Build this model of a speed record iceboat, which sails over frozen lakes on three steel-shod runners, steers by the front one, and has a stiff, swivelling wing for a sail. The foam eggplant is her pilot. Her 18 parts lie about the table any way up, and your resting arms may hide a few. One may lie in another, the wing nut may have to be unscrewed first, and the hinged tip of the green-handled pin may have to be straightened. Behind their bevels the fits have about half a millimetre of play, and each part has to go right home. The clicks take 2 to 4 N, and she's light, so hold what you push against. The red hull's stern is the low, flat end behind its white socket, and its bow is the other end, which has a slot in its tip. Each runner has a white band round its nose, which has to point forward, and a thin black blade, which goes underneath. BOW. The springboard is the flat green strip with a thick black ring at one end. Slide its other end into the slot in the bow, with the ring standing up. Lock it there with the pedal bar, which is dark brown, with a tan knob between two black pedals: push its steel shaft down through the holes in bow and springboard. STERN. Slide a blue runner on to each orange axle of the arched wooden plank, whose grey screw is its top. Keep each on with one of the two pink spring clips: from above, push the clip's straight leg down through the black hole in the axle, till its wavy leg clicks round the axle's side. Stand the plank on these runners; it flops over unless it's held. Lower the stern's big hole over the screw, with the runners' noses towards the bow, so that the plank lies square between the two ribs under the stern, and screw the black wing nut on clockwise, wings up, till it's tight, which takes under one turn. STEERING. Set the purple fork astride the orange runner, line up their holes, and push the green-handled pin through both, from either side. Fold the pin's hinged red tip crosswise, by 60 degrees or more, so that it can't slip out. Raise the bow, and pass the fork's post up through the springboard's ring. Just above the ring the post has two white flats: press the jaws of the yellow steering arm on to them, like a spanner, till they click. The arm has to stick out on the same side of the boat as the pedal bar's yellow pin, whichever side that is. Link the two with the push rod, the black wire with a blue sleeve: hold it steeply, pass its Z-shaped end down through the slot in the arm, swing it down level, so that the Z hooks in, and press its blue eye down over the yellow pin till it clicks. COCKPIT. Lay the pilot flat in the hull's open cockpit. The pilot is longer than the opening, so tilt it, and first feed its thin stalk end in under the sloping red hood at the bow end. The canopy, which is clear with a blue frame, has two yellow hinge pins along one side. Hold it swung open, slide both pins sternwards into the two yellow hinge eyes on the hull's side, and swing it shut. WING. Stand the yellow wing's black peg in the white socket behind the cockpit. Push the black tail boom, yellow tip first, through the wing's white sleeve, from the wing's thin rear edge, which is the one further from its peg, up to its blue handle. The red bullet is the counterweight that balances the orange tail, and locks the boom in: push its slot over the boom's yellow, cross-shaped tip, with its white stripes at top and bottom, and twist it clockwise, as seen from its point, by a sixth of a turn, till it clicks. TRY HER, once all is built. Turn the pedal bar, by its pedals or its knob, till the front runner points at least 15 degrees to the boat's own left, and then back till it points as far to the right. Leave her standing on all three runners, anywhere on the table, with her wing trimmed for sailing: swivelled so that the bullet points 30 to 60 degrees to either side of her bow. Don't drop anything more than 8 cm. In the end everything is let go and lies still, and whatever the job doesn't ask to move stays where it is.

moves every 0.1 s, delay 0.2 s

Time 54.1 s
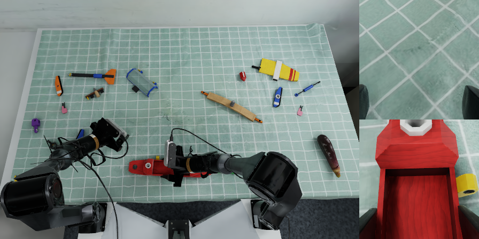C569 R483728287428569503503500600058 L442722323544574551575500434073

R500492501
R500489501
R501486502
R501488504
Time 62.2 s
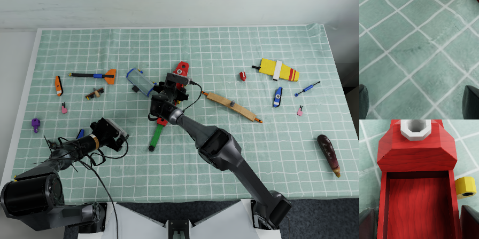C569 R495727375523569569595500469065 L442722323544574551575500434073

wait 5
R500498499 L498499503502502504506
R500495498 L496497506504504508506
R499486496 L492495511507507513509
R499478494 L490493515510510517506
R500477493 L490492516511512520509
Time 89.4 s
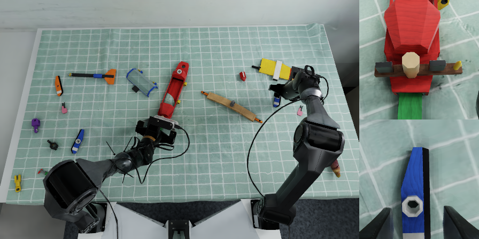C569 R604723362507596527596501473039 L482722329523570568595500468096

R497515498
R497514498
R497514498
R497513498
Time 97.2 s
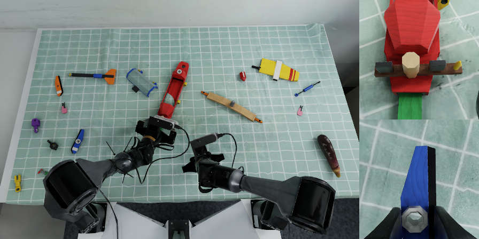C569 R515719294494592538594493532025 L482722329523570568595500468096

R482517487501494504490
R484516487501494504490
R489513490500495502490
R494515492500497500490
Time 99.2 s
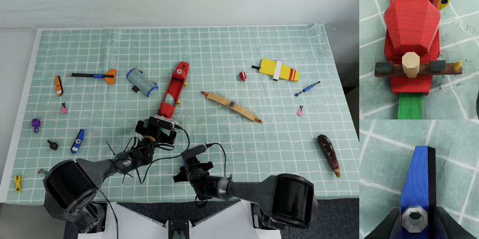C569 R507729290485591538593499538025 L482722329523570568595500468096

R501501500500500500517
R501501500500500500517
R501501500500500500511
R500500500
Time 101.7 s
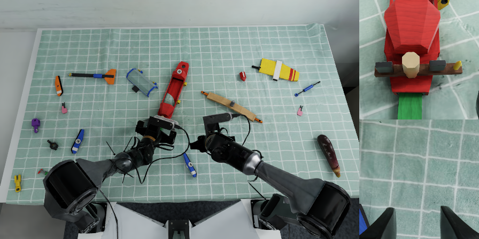C569 R525704310498594533599497515034 L482722329523570568595500468097

R519491521498505500500
R520494520498505500500
R524494522497506501500
R530494527497508501500
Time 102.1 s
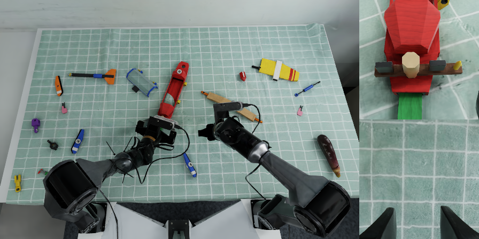C569 R533701318501595531600496508034 L482722329523570568595500468097

R521495519498505501500
R523496518498505501500
R527496520498506501500
R533496525498507501500
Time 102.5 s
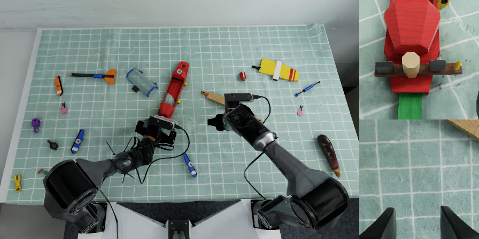C569 R542701325503596529600496501034 L482722329523570568595500468097

R523496518499505501500
R524497516499505501500
R529497517499506501500
R536498520499507501500
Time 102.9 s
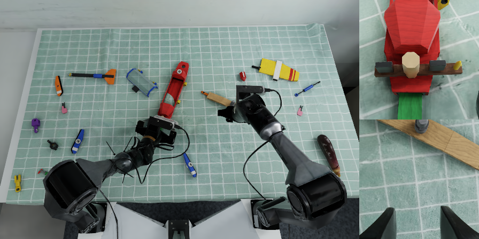C569 R551701332505596527600496494034 L482722329523570568595500468097

R525497515500504501500
R526498513500504502500
R530499514500505502500
R537500518500506502500
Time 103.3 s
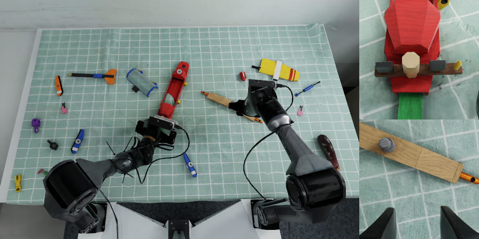C569 R561702336507596525599496488034 L482722329523570568595500468097

R526498514501504501500
R527498513502504502500
R531499514502505502500
R539500516502506502500
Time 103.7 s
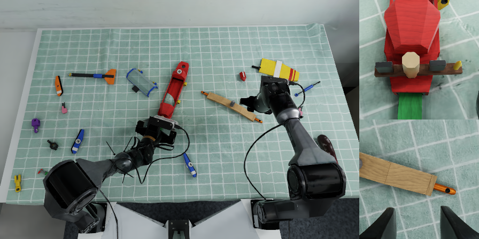C569 R571703340508597523598496482034 L482722329523570568595500468097

R527499513502504501500
R528500511502504501500
R532501511503505501500
R540502512503506501500
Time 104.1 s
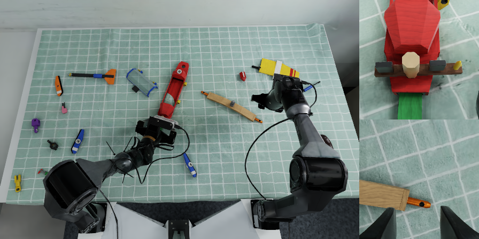C569 R582705342509597521597496476034 L482722329523570568595500468097

R529499510503504501500
R529500508503504501500
R533502507503504501500
R541504507503505501500
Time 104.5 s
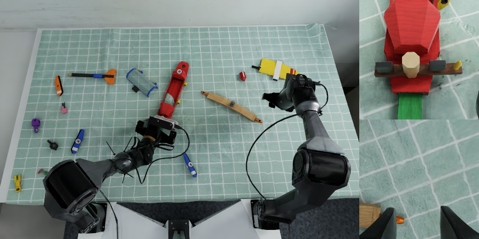C569 R592707344510597521596496471034 L482722329523570568595500468097

R530501507503504501500
R530502505503504501500
R533504504504504501500
R539506503504505501500
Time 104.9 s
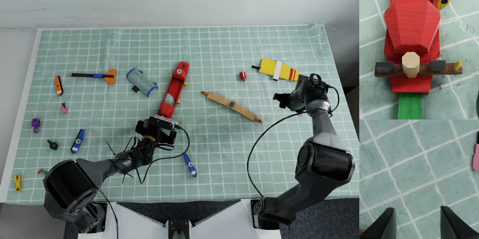C569 R604711344511597520594497466034 L482722329523570568595500468097

R530503504504503501500
R526503504504503500500
R523503504503502500500
R523503504503503500500
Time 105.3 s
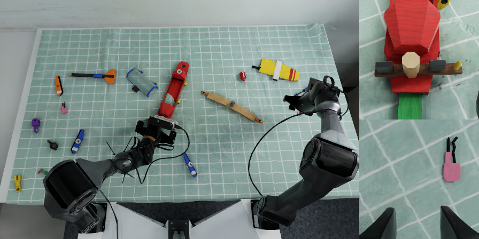C569 R614714343511597520592498462034 L482722329523570568595500468097

R520503504503502500500
R517501504504502500500
R515499505504502500500
R511497505504501500500
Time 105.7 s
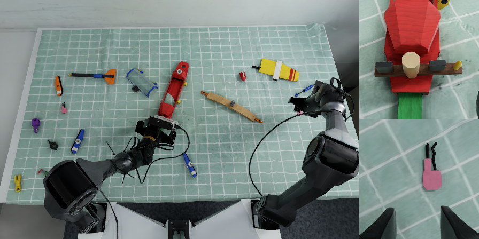C569 R619717342511597520592498460034 L482722329523570568595500468097

R509499506503501500500
R507500507503501500500
R507502507503501500500
R507502507504501500500
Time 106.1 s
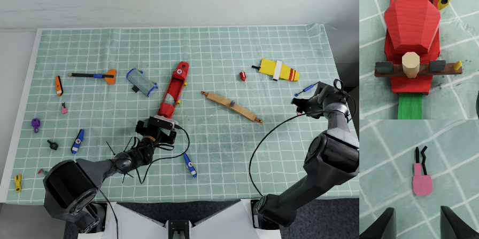C569 R621719342511597520591498459034 L482722329523570568595500468097

R507500506504501500500
R505498505503501500500
R504497504
R503497504
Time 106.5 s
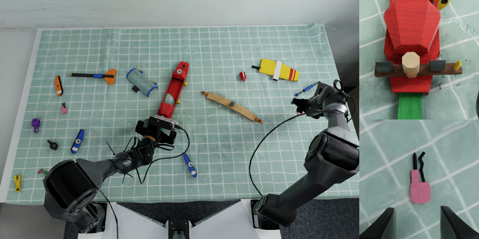C569 R623721343511597521591499459034 L482722329523570568595500468097

R503496504
R503495504
R503495504
R502496503
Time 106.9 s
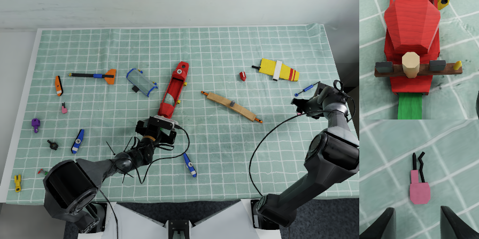C569 R623721343511597521591499458034 L482722329523570568595500468097

R501498502
hold
hold
R501503501
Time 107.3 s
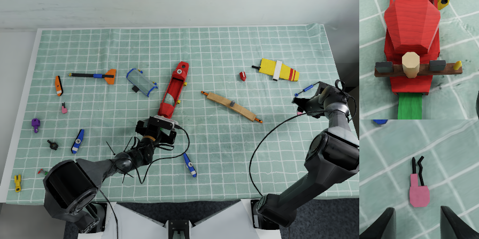C569 R623720344511597522591500458034 L482722329523570568595500468097

R502507502
R503513503500499500500
R503516503
R502516502
R501511501
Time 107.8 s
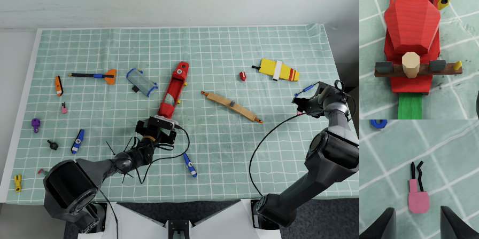C569 R624722345511597523591500458034 L482722329523570568595500468097

R501509501
R501510501
R500511501500499500500
R500510500
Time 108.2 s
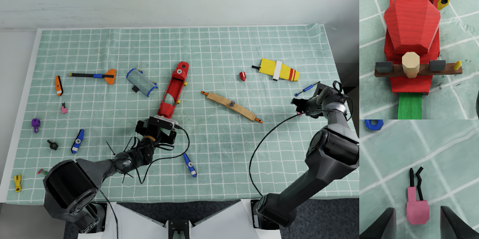C569 R625726346511597523591500459034 L482722329523570568595500468097

R500509500
R499510499
R499509497
R498507497
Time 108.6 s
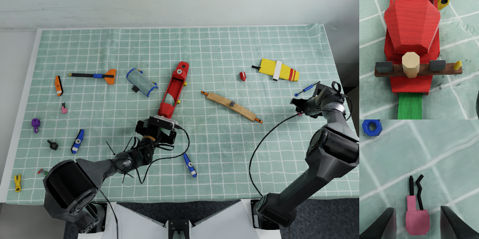C569 R625727347511596525591500459034 L482722329523570568595500468097

R498505497
R498505497
R498505497
R498505497
R498504497
R498503497
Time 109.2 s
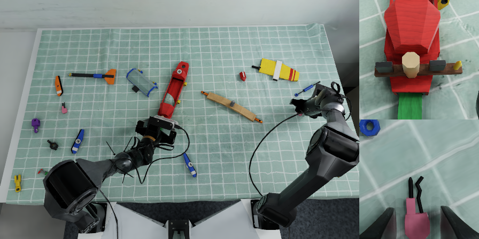C569 R625729347511596524591500460034 L482722329523570568595500468097

R498502498
hold
hold
R500500500500500500474
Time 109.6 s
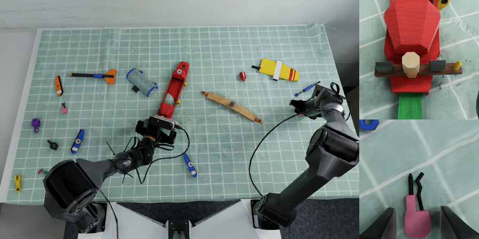C569 R625729346511597523591500460034 L482722329523570568595500468097

R500500500500500500474
R500500500500500500488
R500500500500500500490
R500500500500500500490
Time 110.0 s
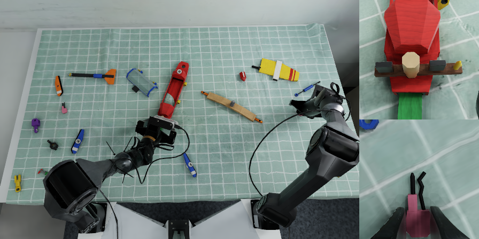C569 R625729346511597523591500460019 L482722329523570568595500468097

R500500500500500500490
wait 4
R500496500
R500492500
R500489500
R500486500
R500486500
R501487502
R501489502
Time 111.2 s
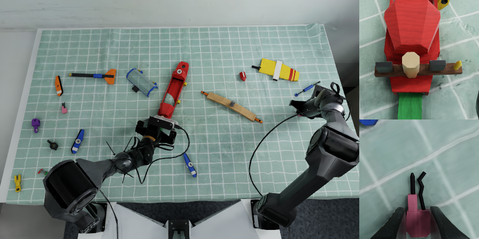C569 R625729346510597522591500460019 L482722329523570568595500468097

R501490502
R501490502
R501490502
R501492502
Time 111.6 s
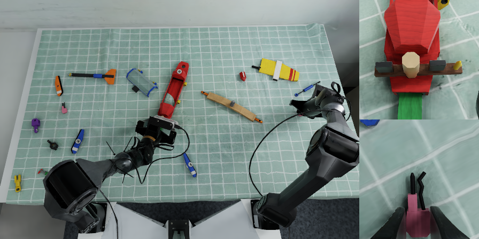C569 R625728346510597522591500460019 L482722329523570568595500468097

R501495502
R501498501
hold
hold
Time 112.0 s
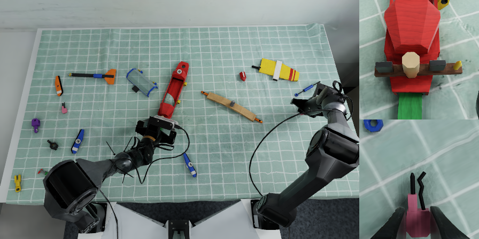C569 R625726346511597523591500460019 L482722329523570568595500468097

hold
R488496498500502501490
R475491496499504502490
R464489491498506502490
R457491488497506502490
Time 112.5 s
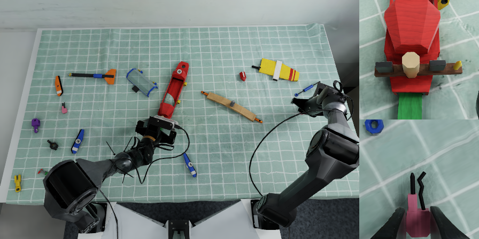C569 R623724346511596524590501457019 L482722329523570568595500468097

R457493485496507502490
R469497487496505502490
R470498484497505501490
R467499481497506501490
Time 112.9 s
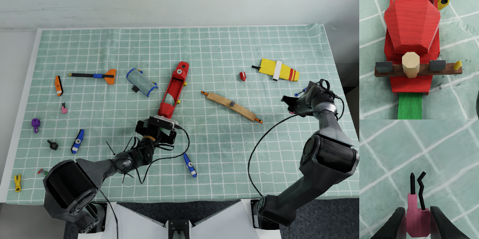C569 R611719344510597522587502451019 L482722329523570568595500468097

R463498478496507501490
R471499483497505500490
R472501480497505500490
R470502476497506499490
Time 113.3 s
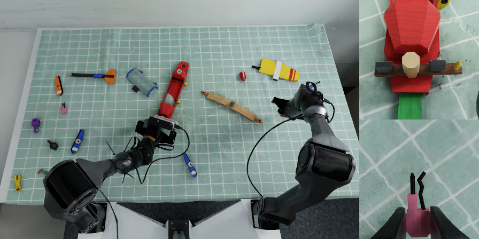C569 R600717340510598520584502445019 L482722329523570568595500468097

R466502472497508499490
R475503477497506499490
R477504475497506499490
R476505471498507499490
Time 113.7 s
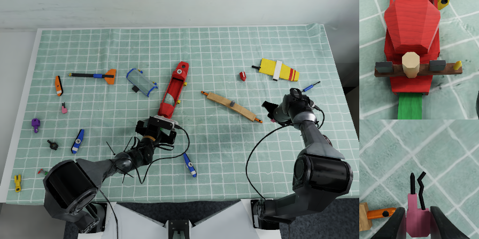C569 R589716333512598518579502438019 L482722329523570568595500468097

R472506465498509498490
R480506473498507498490
R483508471498507498490
R483510467499507498490
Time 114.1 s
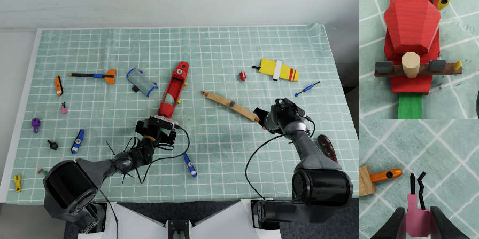C569 R580716324514598517573501432019 L482722329523570568595500468097

R480513461499509497490
R486511471500507497490
R491514474500506497490
R494516476501505498490
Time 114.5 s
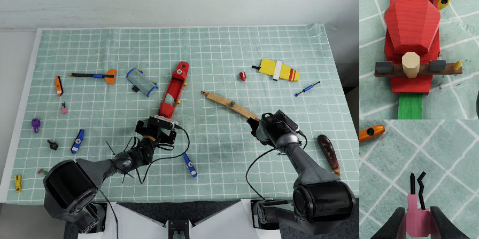C569 R574718314518597515566499425019 L482722329523570568595500468097

R494517477501504498490
R494516481502504498490
R496512486501502498490
R498513491
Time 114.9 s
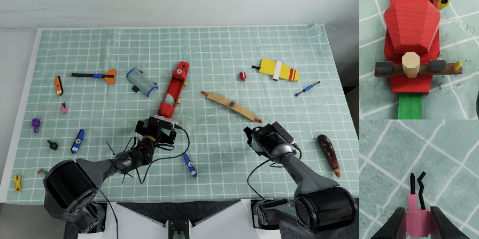C569 R572722307521597514561499421019 L482722329523570568595500468097

R499513494
R500513496
R501515495
R501515494
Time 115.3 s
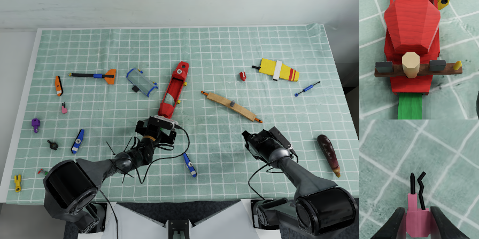C569 R572724306521596516559500420019 L482722329523570568595500468097

R501515494
R501514495
R501512495
R501509495
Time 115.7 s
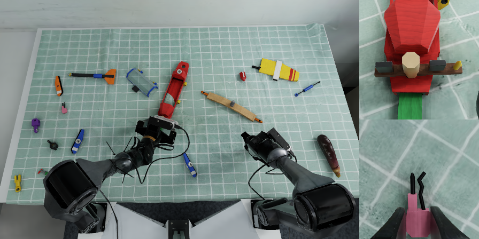C569 R572727305521596516559501419019 L482722329523570568595500468097

R501508495
R501507495
R501507494
R501507494
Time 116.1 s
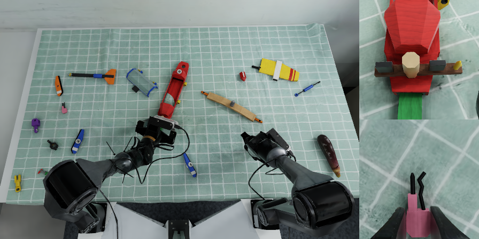C569 R572727306521596517559501419019 L482722329523570568595500468097

R501506496
R500504498
hold
hold
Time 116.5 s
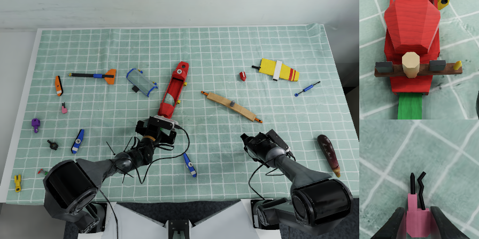C569 R572729304522596515561499420019 L482722329523570568595500468097

R500500499500501500517
R500500500500501500517
R500500500500500500511
hold
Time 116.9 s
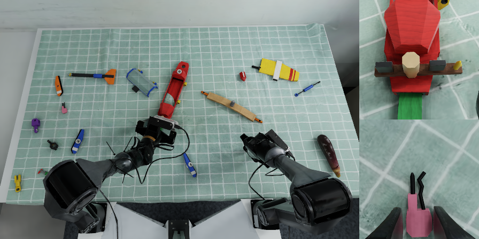C569 R572729304522596515560499420029 L482722329523570568595500468097

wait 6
R500497499
R499495499
R497486498
R495477497
R495475497
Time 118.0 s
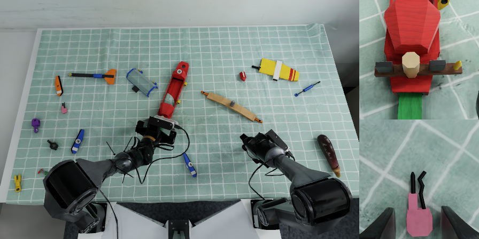C569 R572729304522596515561499421035 L482722329523570568595500468097

R495476497
R497484499
R498490500
R498494501
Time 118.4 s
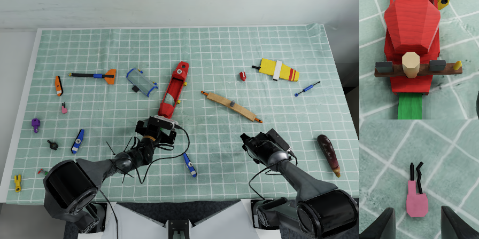C569 R570722303522596515561498421035 L482722329523570568595500468097

R498494502
R498494502
R499495501
R499498500
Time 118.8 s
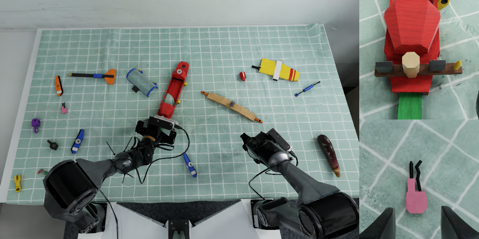C569 R570721303522596515561498421035 L482722329523570568595500468097

hold
hold
hold
hold
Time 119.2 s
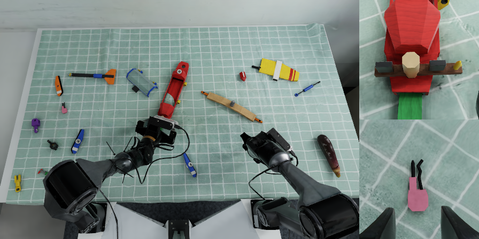C569 R570721303522596515561499421035 L482722329523570568595500468097

R497490505501497501500
R493480510501492502500
R489468514501485503500
R487462516501480503500
R488462515500477503506
R491465514499477502506
